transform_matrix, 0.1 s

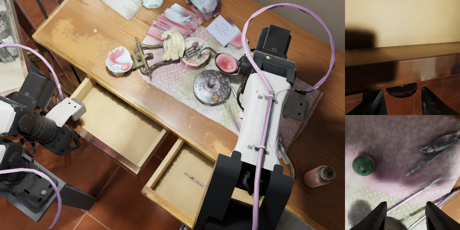R 418 -143 75, 17 -13 -98, -93 -34 -12, 38. L 124 198 -50, 16 -30 -94, -1 -95 31, 39. Camera 92 -133 887, 24 16 -96, 56 -83 0
right matrix: 0.319 -0.932 0.172 0.418 -0.930 -0.343 -0.132 -0.143 0.182 -0.118 -0.976 0.075; gripper: 0.038
left matrix: 0.987 -0.007 0.162 0.124 0.043 -0.952 -0.304 0.198 0.157 0.307 -0.939 -0.050; gripper: 0.039

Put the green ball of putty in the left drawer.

right matrix: 0.417 -0.899 0.131 0.448 -0.877 -0.436 -0.201 -0.151 0.238 -0.031 -0.971 0.071
left matrix: 0.987 -0.007 0.162 0.125 0.043 -0.952 -0.304 0.198 0.157 0.307 -0.939 -0.050; gripper: 0.038
